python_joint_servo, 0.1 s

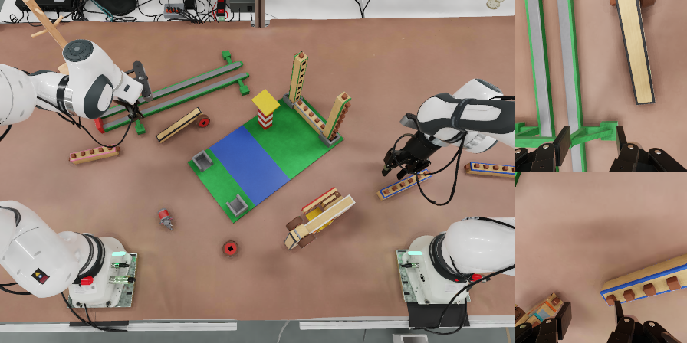R joints 0 -17 8 -165 32 129 -11, 252 -411 103, -30 31 -90, -12 -95 -29, 52. L joints -40 2 28 -146 2 156 57, 489 432 123, 14 -1 -99, -93 -35 -13, 53. Camera -87 15 1036, 35 1 -94, -1 -100 -1
right.servo_j([-0.001, -0.293, 0.147, -2.884, 0.560, 2.245, -0.196])
right.gripper.move(0.052)
left.servo_j([-0.694, 0.031, 0.490, -2.548, 0.036, 2.726, 0.992])
left.gripper.move(0.053)

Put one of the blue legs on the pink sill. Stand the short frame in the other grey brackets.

right.servo_j([-0.053, -0.253, 0.112, -2.849, 0.560, 2.190, -0.120])
right.gripper.move(0.053)
left.servo_j([-0.644, -0.028, 0.537, -2.554, -0.059, 2.649, 1.200])
